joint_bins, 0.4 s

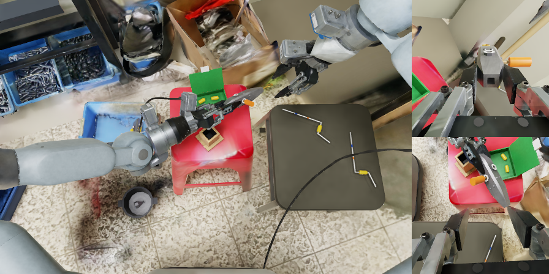R joints 68 45 -94 81 56 -22 -80, 497 -160 625, -3 44 -89, 100 5 -1, 51. L joints 133 47 -70 -115 -139 -26 20, 493 -65 541, 49 -86 -13, -57 -43 70, 29. Camera 154 3 1285, 31 1 -95, 0 -100 -1

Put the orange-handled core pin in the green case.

139 116 111 148 159 109 162 130 123 126 130 110 131 109 73 0
